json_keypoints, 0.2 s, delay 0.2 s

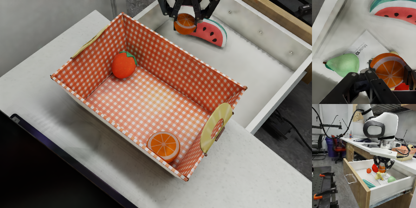R 530 -71 -44, 9 14 -99, -65 76 5, 43. Camera 921 239 519, -32 -32 -89, -74 67 2
{"arm": {"points": [518.5, -88.1, 74.1, 550.0, -95.4, -45.6, 509.2, -47.6, -42.8]}}

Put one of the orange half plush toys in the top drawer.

{"arm": {"points": [516.3, -91.6, -6.9, 536.1, -83.7, -125.5, 521.7, -67.0, -124.8]}}
